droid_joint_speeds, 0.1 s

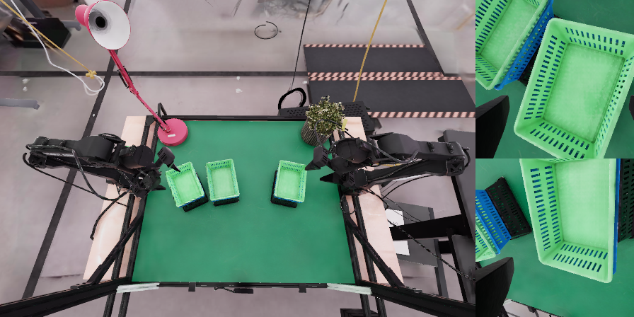R joints 1 45 54 -63 0 108, -2 -252 216, -1 58 -82, -29 -78 -55, 78. L joints -6 47 53 -64 -1 43, -23 257 214, -5 -54 -84, -67 64 -37, 78. Camera -252 8 922, 40 2 -92, 1 -100 -1

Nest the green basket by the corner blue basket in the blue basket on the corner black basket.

[0.00, 0.00, 0.00, 0.00, 0.00, 0.00, 0.00, -0.09, 0.05, 0.04, -0.10, -0.06, 0.00, 0.00]
